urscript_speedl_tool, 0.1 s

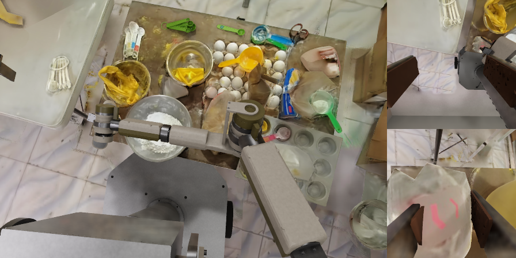R -367 979 252, -31 85 42, 33 -31 89, 39. L -537 635 279, -1 100 -3, 100 1 -7, 84. Camera 1041, -4 98 20, 100 4 0

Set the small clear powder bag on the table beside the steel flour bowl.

speedl(in_tool([-0.023, -0.022, 0.046, 0.00, 0.00, 0.00]), a=5) # right
rq_move(255) # right
speedl(in_tool([0.000, 0.000, 0.000, 0.00, 0.00, 0.00]), a=5) # left
rq_move(0) # left
